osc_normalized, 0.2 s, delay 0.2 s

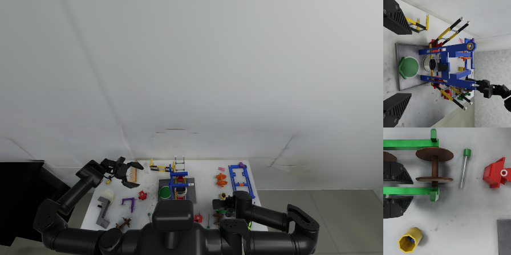R 215 -326 43, 0 0 -100, 100 0 0, 25. L 383 224 216, -3 -82 -57, -100 4 0, 107. Camera -91 -56 1232, 67 -3 -74, -2 -100 2

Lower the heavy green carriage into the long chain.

[0.004, -0.006, 0.000, 0.000, 0.000, 0.000, 1.00, 0.000, 0.000, 0.000, 0.000, 0.000, 0.000, -0.97]
